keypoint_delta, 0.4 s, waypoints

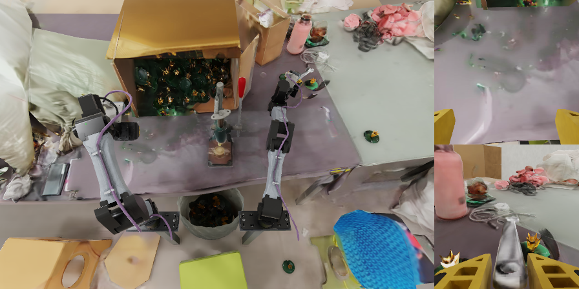R 433 895 903, 67 -2 74, 74 -4 -67, 24. L -336 716 458, -1 85 52, 100 0 2, 75. Camera 1002, 1 87 49, 100 -1 0

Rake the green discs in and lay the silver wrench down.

R500516503508506490474509524 L500500500505500500496500500
